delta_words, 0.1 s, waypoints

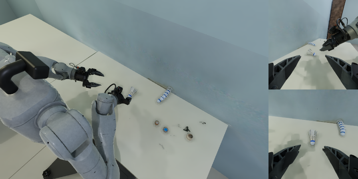R -57 787 542, 38 64 67, 87 0 -49, 73. L -216 735 634, 97 20 -10, -10 0 -99, 79. Camera 883, 1 80 60, 100 -1 0

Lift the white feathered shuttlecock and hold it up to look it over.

R right 8 down 34 away 14 tipaway 1 close 27 L down 1 tipaway 0
